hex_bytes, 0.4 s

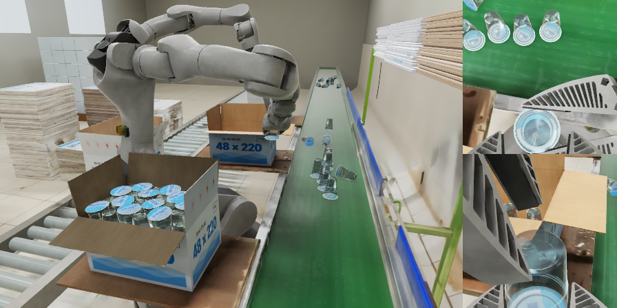R 173 372 1294, 1 57 82, 100 1 -2, 52. L 161 289 1295, 30 95 -3, -10 0 -99, 52. Camera 646, 0 34 94, 100 0 0

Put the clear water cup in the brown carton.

800800800800800800B1E7FB8159518008008008D9
